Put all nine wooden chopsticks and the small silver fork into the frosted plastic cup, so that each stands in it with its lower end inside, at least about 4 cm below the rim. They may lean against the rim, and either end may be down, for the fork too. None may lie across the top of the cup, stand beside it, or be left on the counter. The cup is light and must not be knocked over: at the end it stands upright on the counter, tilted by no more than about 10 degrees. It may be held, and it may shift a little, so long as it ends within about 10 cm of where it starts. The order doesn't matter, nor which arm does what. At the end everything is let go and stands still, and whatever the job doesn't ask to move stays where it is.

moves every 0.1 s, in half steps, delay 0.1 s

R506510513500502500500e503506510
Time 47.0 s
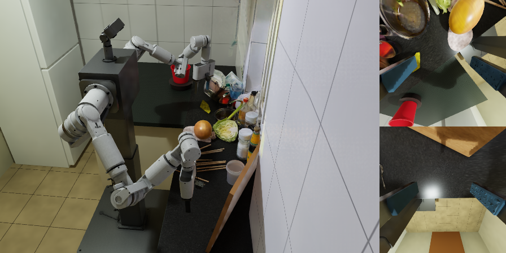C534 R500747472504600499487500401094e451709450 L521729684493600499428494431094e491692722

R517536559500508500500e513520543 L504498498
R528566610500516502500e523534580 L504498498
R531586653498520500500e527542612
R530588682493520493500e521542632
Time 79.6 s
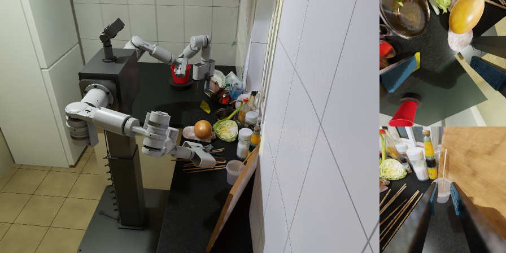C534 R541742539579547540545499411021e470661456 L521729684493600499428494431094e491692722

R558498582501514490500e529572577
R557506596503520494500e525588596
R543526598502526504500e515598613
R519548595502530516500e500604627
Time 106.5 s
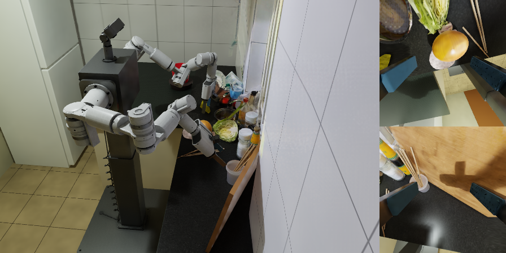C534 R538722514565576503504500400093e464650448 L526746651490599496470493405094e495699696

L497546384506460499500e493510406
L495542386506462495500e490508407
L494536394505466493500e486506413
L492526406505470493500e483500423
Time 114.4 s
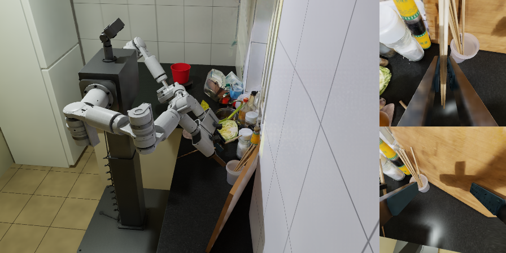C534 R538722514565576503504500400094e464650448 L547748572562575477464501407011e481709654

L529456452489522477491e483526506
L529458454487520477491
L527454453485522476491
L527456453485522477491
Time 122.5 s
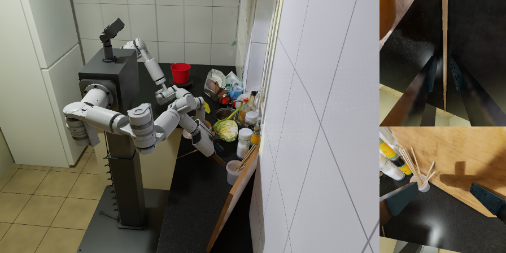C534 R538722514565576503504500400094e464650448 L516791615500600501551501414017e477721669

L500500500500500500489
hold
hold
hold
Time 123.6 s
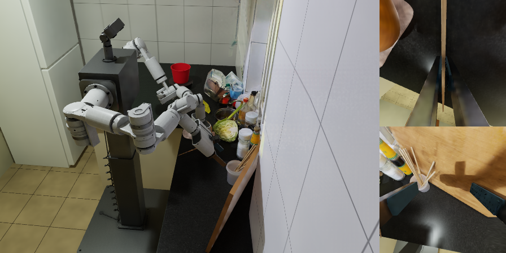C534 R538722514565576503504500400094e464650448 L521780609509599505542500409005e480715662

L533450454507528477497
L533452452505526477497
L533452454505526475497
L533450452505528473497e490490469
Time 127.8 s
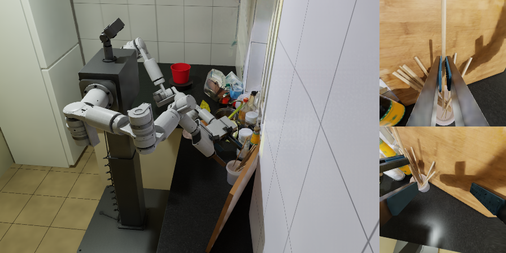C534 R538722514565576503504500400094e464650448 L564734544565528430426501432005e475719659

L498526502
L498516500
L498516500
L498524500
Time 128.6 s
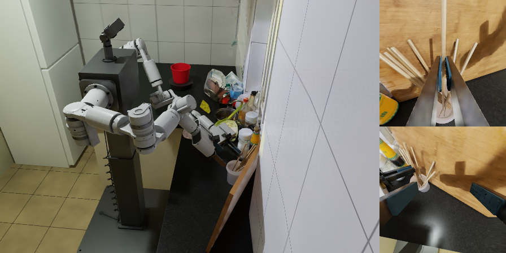C534 R538722514565576503504500400094e464650448 L563744544565528430427500432005e470722657

L498528500
L498516498
L498502500500500500518
L500500500500500500518e507498507
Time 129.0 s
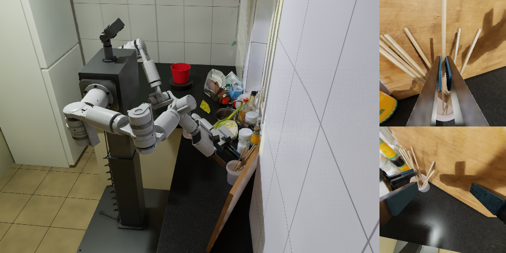C534 R538722514565576503504500400094e464650448 L563749545565529430427501432008e468723656

L500500498500500500510
hold
hold
hold
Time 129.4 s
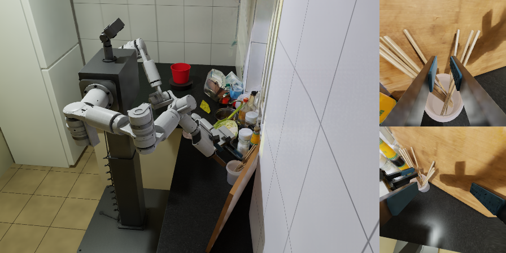C534 R538722514565576503504500400094e464650448 L563749545565528429426501432022e470723658

L477476531509498507535
L455450561518496516535
L451446580522494520540
L459448587521492522540e540472554
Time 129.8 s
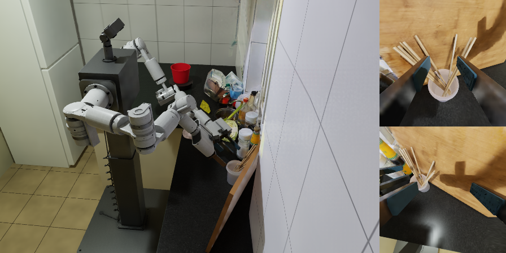C534 R538722514565576503504500400094e464650448 L557742553564539433428500431052e479719669

L463444583520494520536e525478529
L469450586521492522522
L469448584521494522509
L471440584518494518500e522468498
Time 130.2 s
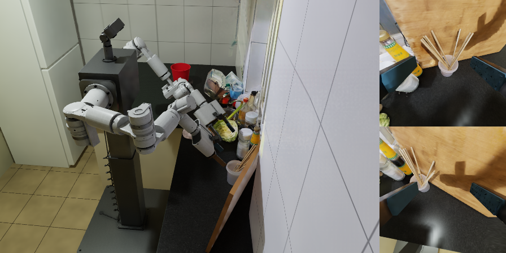C534 R538722514565576503504500400094e464650448 L548730570559558444431500428094e488711676

L474440587518494520500e515472486
L471442584519494522500
L475442583518494520500
L477440585518492520500
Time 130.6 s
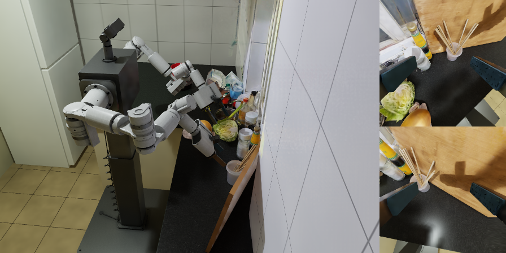C534 R538722514565576503504500400094e464650448 L542718589550574456434500425094e493701676

L478440587518494520500
L480440587518494520500
L482440587518492520500
L484438586516492520500
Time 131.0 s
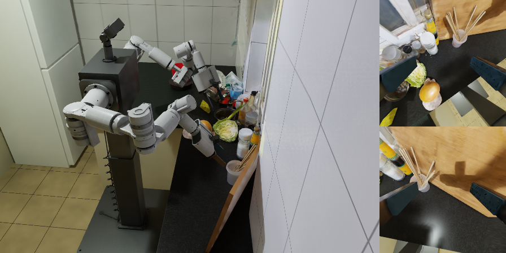C534 R538722514565576503504500400094e464650448 L537705608539587469437501423094e500686677

L489462549509496511500
L497490510
hold
hold
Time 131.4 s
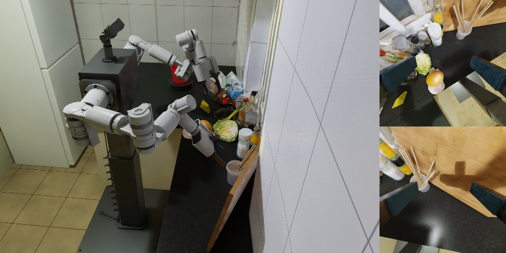C534 R538722514565576503504500400094e464650448 L535698617533591475438501421094e502678677

hold
hold
hold
hold
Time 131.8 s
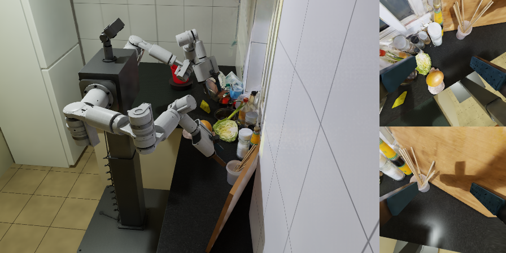C534 R538722514565576503504500400094e464650448 L535698617533591475438501421094e502678677

hold
hold
hold
hold
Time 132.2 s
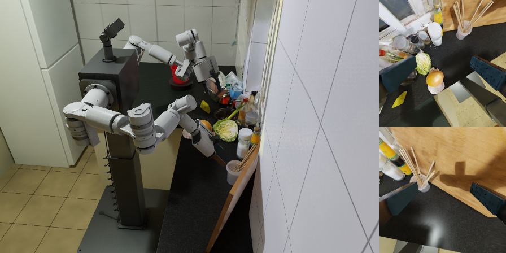C534 R538722514565576503504500400094e464650448 L535699617533591475438501421094e502678677

hold
hold
hold
hold
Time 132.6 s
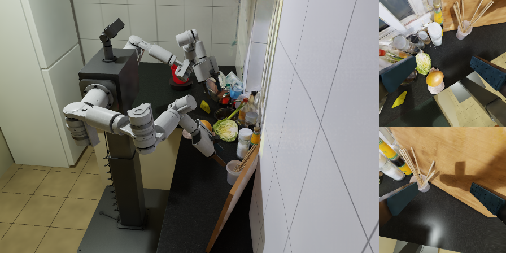C534 R538722514565576503504500400094e464650448 L535699617533591475438501421094e502678677

done
